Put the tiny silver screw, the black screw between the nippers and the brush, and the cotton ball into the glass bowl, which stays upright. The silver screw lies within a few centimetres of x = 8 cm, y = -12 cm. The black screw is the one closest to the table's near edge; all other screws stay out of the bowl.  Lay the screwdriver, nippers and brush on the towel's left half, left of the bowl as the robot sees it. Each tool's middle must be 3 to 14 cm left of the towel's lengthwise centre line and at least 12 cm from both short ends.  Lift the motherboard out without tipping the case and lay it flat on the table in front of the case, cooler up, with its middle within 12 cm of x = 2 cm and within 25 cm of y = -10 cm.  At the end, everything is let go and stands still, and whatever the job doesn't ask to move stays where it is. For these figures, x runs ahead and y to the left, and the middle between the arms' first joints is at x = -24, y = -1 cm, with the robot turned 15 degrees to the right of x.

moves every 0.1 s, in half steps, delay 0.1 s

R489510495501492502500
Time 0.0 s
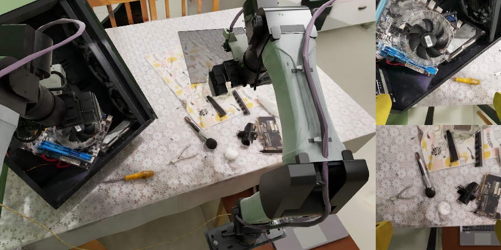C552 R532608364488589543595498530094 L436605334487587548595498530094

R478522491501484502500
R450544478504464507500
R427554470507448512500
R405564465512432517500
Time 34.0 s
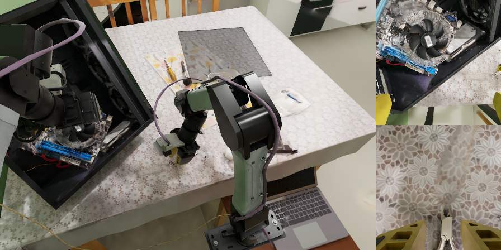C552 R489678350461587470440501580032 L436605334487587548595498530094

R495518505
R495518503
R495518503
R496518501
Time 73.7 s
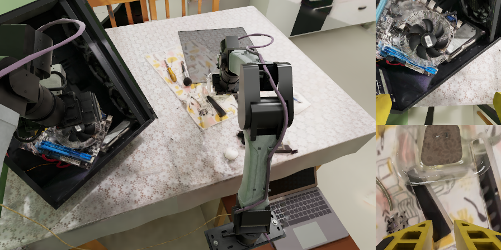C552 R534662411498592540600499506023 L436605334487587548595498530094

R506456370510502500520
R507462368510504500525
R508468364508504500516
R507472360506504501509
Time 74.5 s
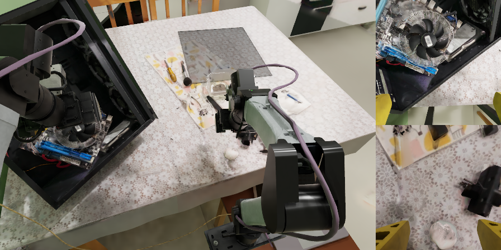C552 R536655366498590543600500506062 L436605334487587548595498530094

R505546417492504498500
R505560454492504498500
R505554481
R503524503504504499500
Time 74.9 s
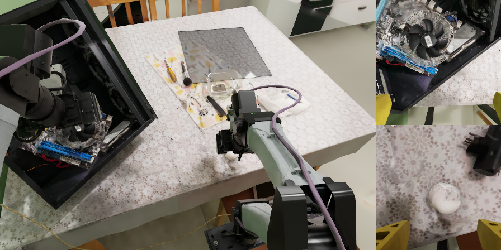C552 R537663352498593538600500506062 L436605334487587548595498530094

R502504511508504500500
R502496511508504500500
R503496505506504499500
R501498502506504499500
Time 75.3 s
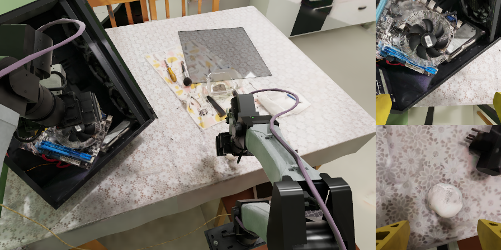C552 R536665353498592539600500506062 L436605334487587548595498530094

R502498500
R502498499
R502494500
R501494502
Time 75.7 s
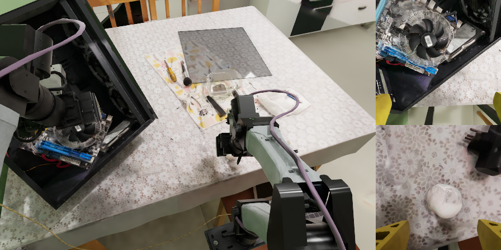C552 R537665353498592540600500504062 L436605334487587548595498530094

R500498500
hold
hold
hold
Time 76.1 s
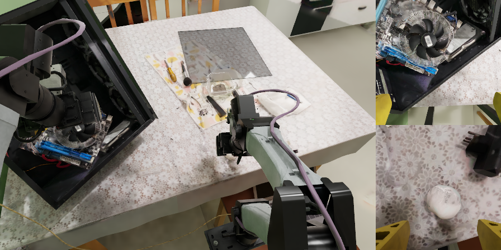C552 R537664353499591541600500504062 L436605334487587548595498530094

hold
R503516505
R505532512
R506544516
R504544519
R503534521
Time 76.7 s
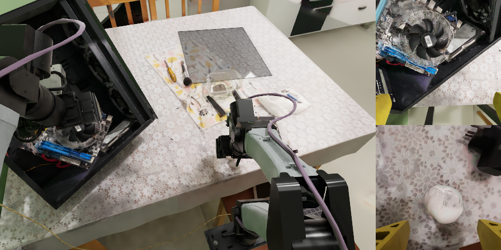C552 R537669353499592539600500503062 L436605334487587548595498530094

R501524523
R502514519
R501514515
R501514513
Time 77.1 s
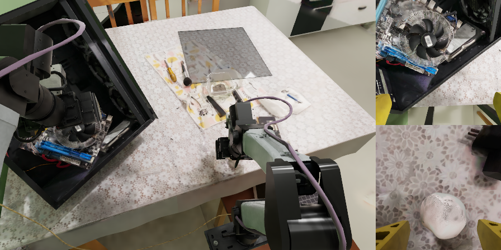C552 R537673356499591541600499503062 L436605334487587548595498530094

R502520509
R500522508
R500522508
R501516506
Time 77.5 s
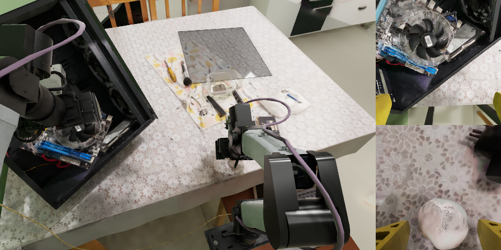C552 R537676357499591541600499503062 L436605334487587548595498530094

R501510506
R501504504
R501504502
R500504500
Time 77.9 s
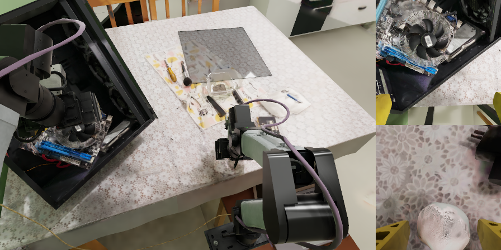C552 R537677357499591542600499503062 L436605334487587548595498530094

R500506500
R500504500
hold
hold
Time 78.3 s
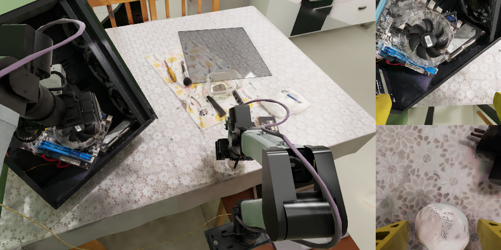C552 R538677357500591541600499503062 L436605334487587548595498530094

hold
hold
R500500502500500500495
R500500502500500500495
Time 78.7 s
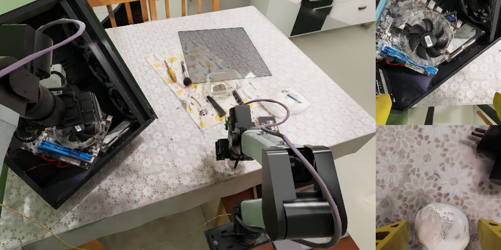C552 R538678357499591541600499504061 L436605334487587548595498530094

R500498502500500500495
R500498502500500500495
R500498502500500500495
R500498502500500500495
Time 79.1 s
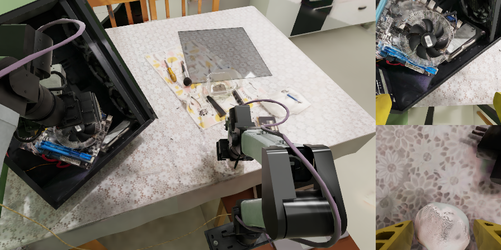C552 R538678357499591540600499504054 L436605334487587548595498530094

R500498502500500500495
R500498502500500500495
R500496502500500500495
R500496502500500500495
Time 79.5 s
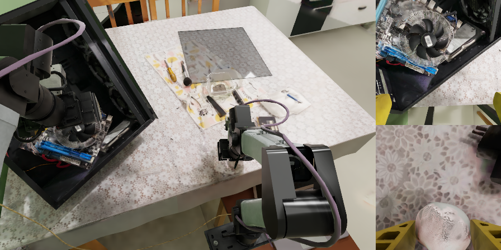C552 R538678357499592540600499504047 L436605334487587548595498530094

R500496502500500500495
R500498500500500500495
R500500498500500500495
R500502498500500500495
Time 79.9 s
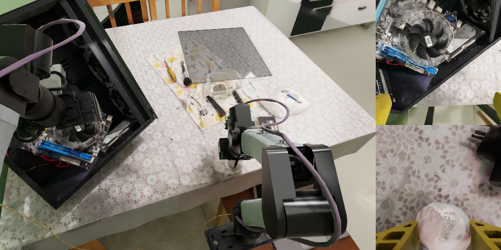C552 R538677358499591541600499504041 L436605334487587548595498530094

R500500498500500500495
R500502498500500500495
R500502498500500500495
R500500498500500500495
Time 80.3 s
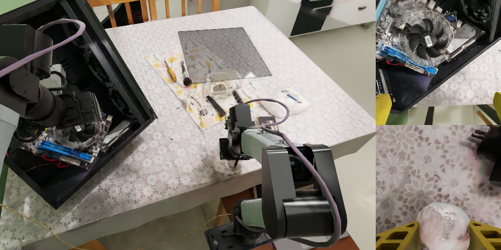C552 R538677358499591541600499504037 L436605334487587548595498530094

R500488498500500500509
R500476498
R497452503
R495432511
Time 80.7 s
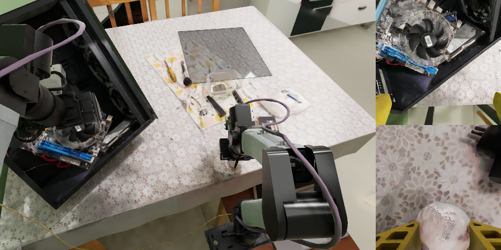C552 R538676357499592540600499504037 L436605334487587548595498530094

R496434509
R496448501
R498476491
R498492489494500501500
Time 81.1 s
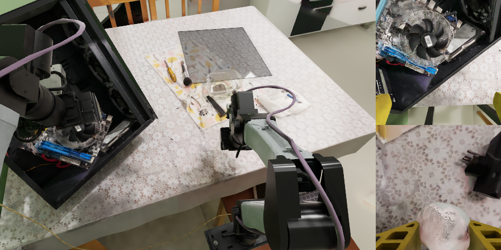C552 R537666360499591543600499504037 L436605334487587548595498530094

R498498491
R499496498
R498494501
R497492503
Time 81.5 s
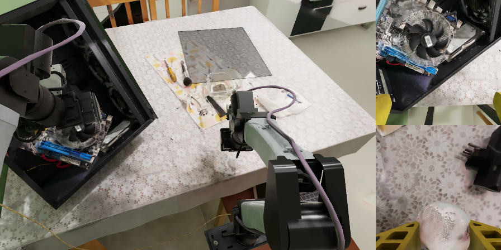C552 R537667358499592540600499504037 L436605334487587548595498530094

R497492503
R497494503
R498496501
hold
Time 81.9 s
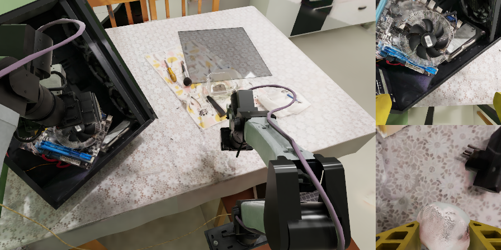C552 R537666359499592540600499504037 L436605334487587548595498530094

hold
hold
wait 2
R499494514
R499486529502502499500
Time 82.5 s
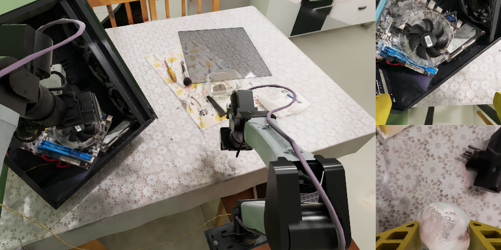C552 R537665359499591540600500504037 L436605334487587548595498530094

R498474561
R497470583500504498500
R496464612500504498500
R496462629502506499500
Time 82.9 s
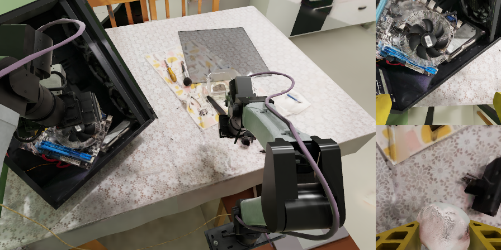C552 R536660370498590543600500503037 L436605334487587548595498530094

R496470639502504499500
R495480641502502499500
R496502639500498498500
R496516639
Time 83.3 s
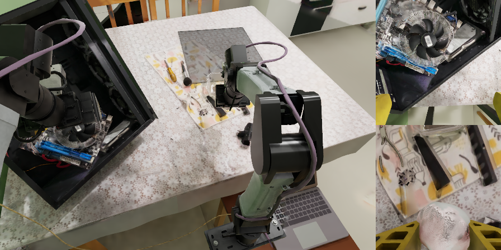C552 R534652394498588547600501502037 L436605334487587548595498530094

R497526641499496496500
R499526644
R501524634499496496500
R501522624499496498500
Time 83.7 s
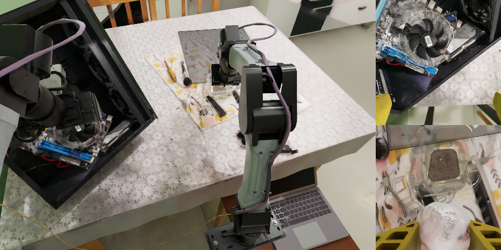C552 R532652420498587550600501503037 L436605334487587548595498530094

R504534597497496497500
R504546579495496497500
R507570549491496496500
R509586531489496495500
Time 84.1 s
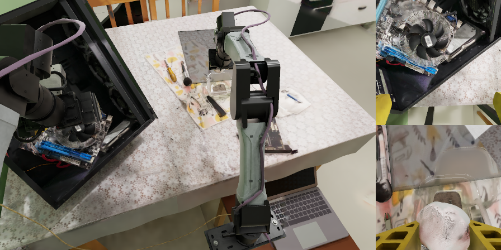C552 R531652439497584554600501504037 L436605334487587548595498530094

R509596513488498497500
R510596509490498498500
R510588509
R510588509
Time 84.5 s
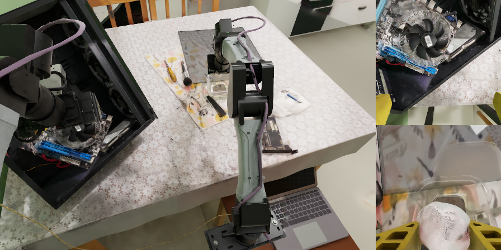C552 R530660441497586551600500505037 L436605334487587548595498530094

R511578505
R511564505
R512552503
R512544503
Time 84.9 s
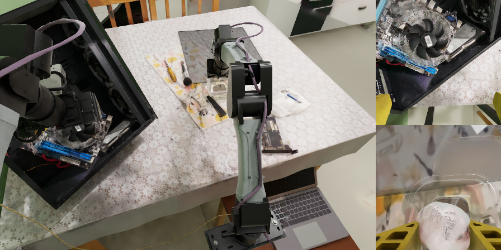C552 R530665442497586551600500505037 L436605334487587548595498530094

R512546501497498497515
R513546499495498497515
R511544496495498497509
R509532496
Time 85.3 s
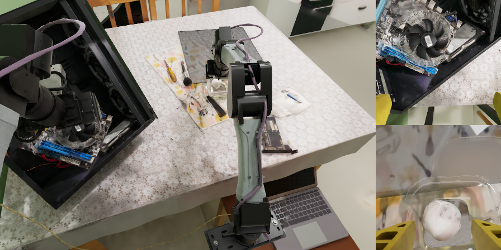C552 R531668442497586551600500506051 L436605334487587548595498530094

R505514497
hold
R499492504
R498494501
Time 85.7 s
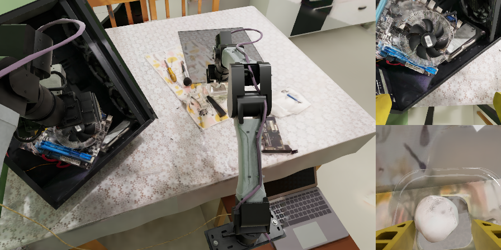C552 R532672441498587549600499506052 L436605334487587548595498530094

R500494500
R498494500
R498494500
R498494500
R500494500
R500494500
R500494500
R500496500
R500494500
R500496500
R500496500
R500480500 L491504512497504503493
R500464500 L483510527494508507493
R508430492 L466518558490518516480
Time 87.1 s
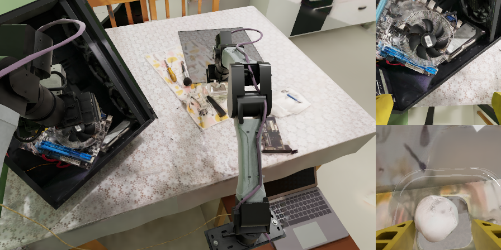C552 R532671441498587549600499506052 L436606334487587547596499530090

R518402486 L447524584486526523484
R544394455500508500500 L431528609482538531470
R570386432500516500500 L424532622481546539478
R591390411498522501500 L423534615482548541472
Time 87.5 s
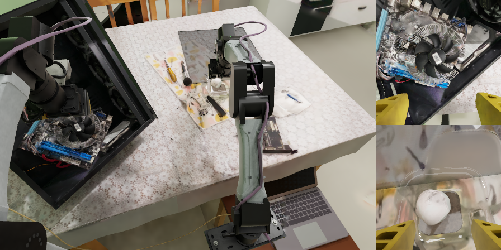C552 R535662438499588548600499505052 L428611347483590539598510518056

R601408396496524501500 L427536602482548541483
R594434399494522501500 L430532586486538534491
R583452402491520502500 L432530578492528527500
R559466426491514502500 L435536573493522521500
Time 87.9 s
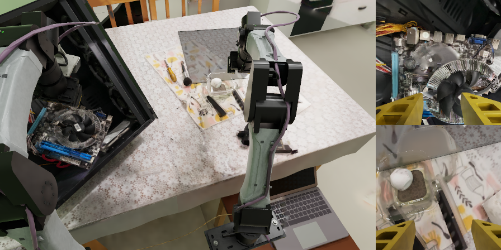C552 R551647425504588547600499493052 L419619363477591534596526496034

R541474442494510501500 L436542569493518519500
R519484463496504501500 L444538561496516518500
R506494475 L453532551497514514500
R499494485 L468514531500510510500
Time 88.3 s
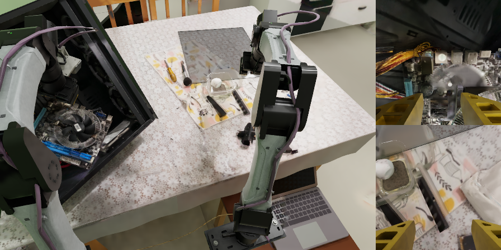C552 R559643417507589545599499486052 L411626372473591532593533486034

R497494487 L478502522502506509500
R496494489 L485496513503502507500
R496494489 L487498509
R496492491 L488498507
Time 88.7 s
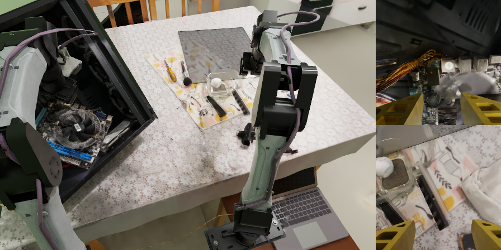C552 R558643417507589544599499486052 L409628374472590533592535482034

R497492493 L490498508
R499494498 L490500508
L492502506
L493506503
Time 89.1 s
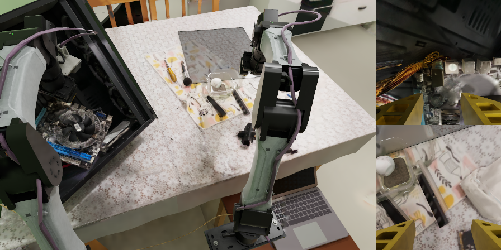C552 R558642416507589545599499486052 L408627375470589534591537483034

R500504500 L496504499
L500502500
hold
hold
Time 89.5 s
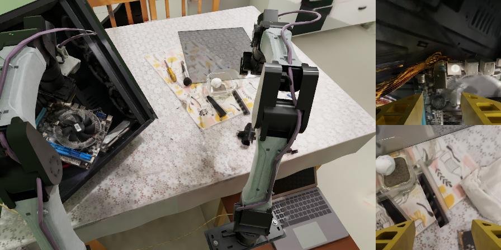C552 R558642416506589545599499487052 L407627375470589533591537483034

hold
L497512505501500496500
L491522512501498494500
L486534515501498494500
L488542516499498494500
L493542513499500494500
L498538510499502494500
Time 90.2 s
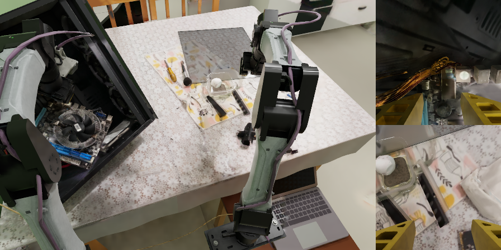C552 R558642416506589545599499487052 L404630377469589534591537485034

L501534506499502494500
L499530504499502494500
L501530504
L501532504
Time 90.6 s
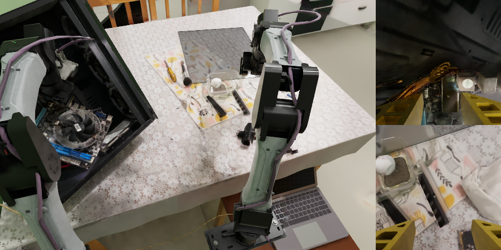C552 R558642416506589545599499487052 L403633378469589534592537486034

L501530502
L504526501
L504520499
L507518497
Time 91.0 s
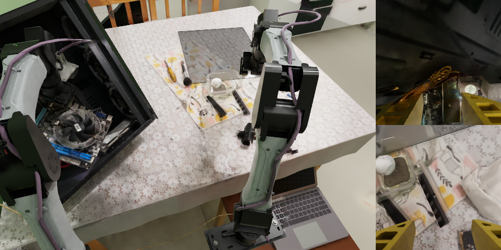C552 R558642416506589545599499487052 L402635379470589534592537486034

L507518497
L505514497
L502508499
L502504499
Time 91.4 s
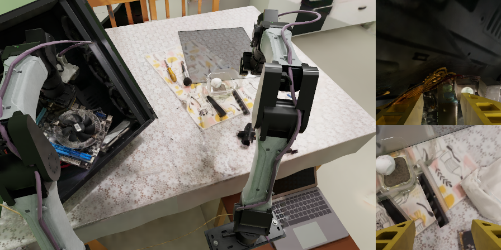C552 R558642416506589545599499487052 L403637379471590534592535485034

hold
hold
hold
L500502498500500500466
L500502498500500500466
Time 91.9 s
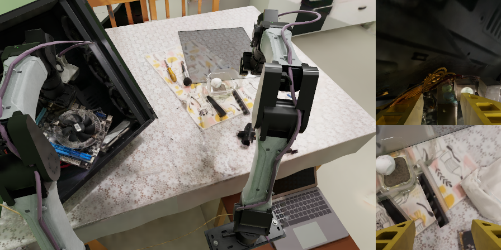C552 R558642416506589545599499487052 L403637379473590534593534484024

L498500500500498502486
L494500499502496500486
L496498499502496500486
L499490496
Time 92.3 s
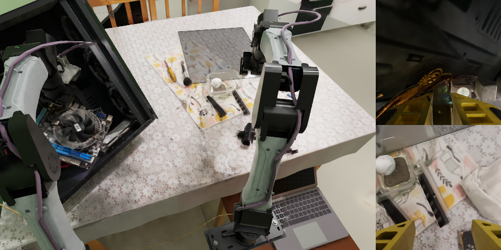C552 R558642416506589545599499487052 L404638379473590534592534483014

L501482494
L505468489
L508452483
L510444482
L511436478
L513438480
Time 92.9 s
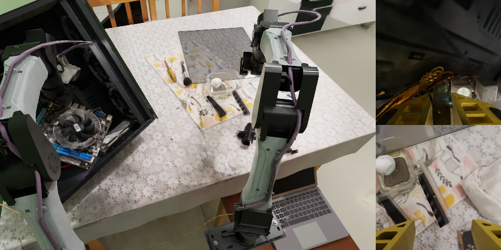C552 R558642416506589545599499487052 L403637378472590533593534484014

L511438486
L510440492508502502490
L510440494507504504490
L509440496509504504490
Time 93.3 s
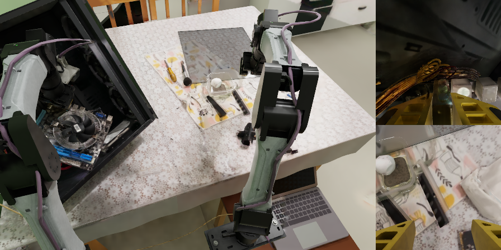C552 R558642416506589545599499487052 L404637377473592530593532485014

L509440496509504504490
L509444496509504504490
L505452495507502504490
L503462495505502503490
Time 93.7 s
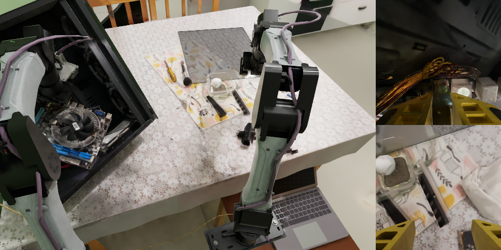C552 R558642416506589545599499487052 L404634377473591531593533485014

L503470495506502501490
L503476497
L502482499
L502490500
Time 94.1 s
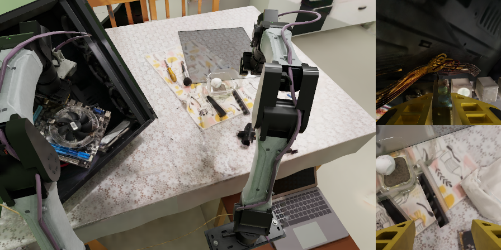C552 R558642416506589545599499487052 L404631376472590532593534485014

hold
L501504504
L501506504
L501506504
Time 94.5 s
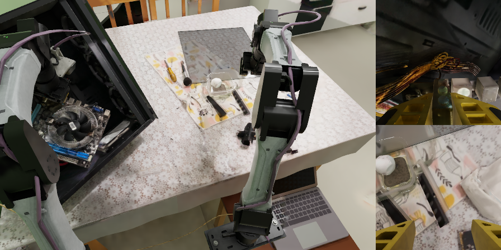C552 R558642416506589545599499487052 L404629376472590534593534485014

L501506504
L501506504
L501506504
L501506504
L499506504
L500506502
L500506502
L500506500
